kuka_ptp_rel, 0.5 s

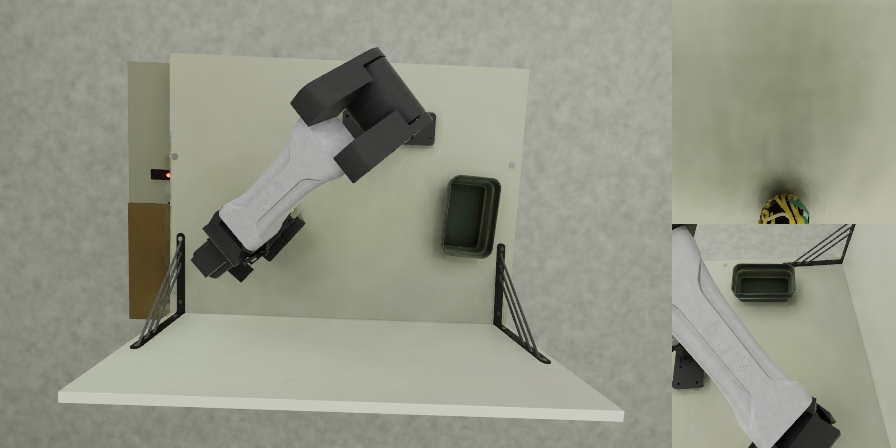R joints -49 105 69 -56 0 -8, 173 -211 38, -1 2 -100, -65 -76 0, 63. Camera 154 -112 717, 8 1 -100, -4 100 1

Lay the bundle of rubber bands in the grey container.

PTP_REL {A1 0.12, A2 0.77, A3 -1.65, A4 2.43, A5 0.10, A6 0.12}
GRIP(63.3)
